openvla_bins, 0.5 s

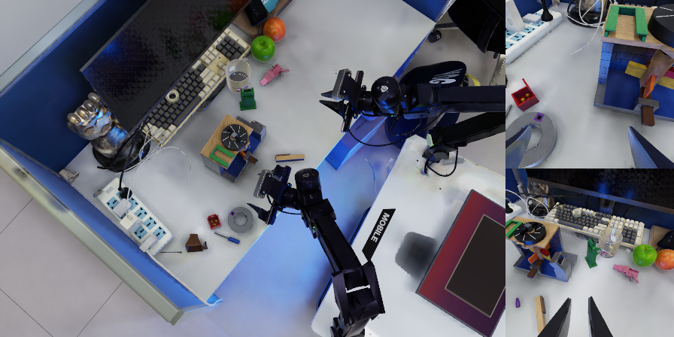R 191 -183 1174, -85 -16 50, 30 -93 21, 15. L 10 61 1256, -82 -15 56, 34 -91 24, 87. Camera 1332, 0 -27 -96

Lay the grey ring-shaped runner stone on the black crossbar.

142 113 116 118 131 122 45 131 167 149 126 118 88 255
